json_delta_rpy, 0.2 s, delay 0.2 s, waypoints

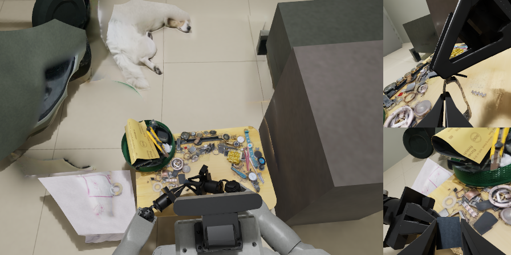R 423 53 132, 36 87 -34, 77 -48 -42, 28. L 418 77 96, 57 -82 -7, -80 -52 -31, 2. Camera 6 55 1504, 45 -2 -89, -8 -100 -1

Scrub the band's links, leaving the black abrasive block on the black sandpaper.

{"right": {"position": {"x": -8.9, "y": -8.9, "z": -9.2}, "rotation": {"roll": -0.6, "pitch": 0.2, "yaw": 0.2}, "grip": 0.00}, "left": {"position": {"x": -2.4, "y": -3.5, "z": 1.1}, "rotation": {"roll": -0.4, "pitch": -0.5, "yaw": -1.0}, "grip": 0.00}}
